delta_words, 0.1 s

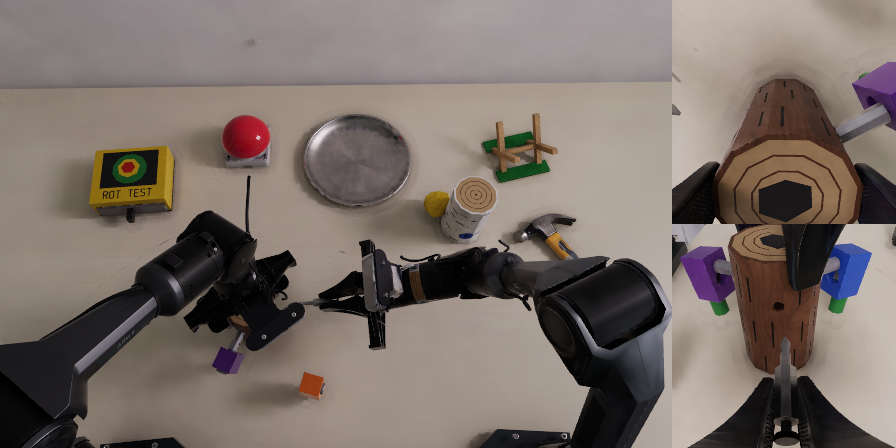R -14 787 241, -91 41 -6, -7 -1 100, 11. L -129 761 226, 1 100 0, -82 0 -58, 70. Camera 876, 0 90 43, 100 0 0

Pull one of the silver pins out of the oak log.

R right 22 down 22 away 9 cw 3 tipright 1 close 11 L left 1 up 3 near 1 tipaway 0 close 20
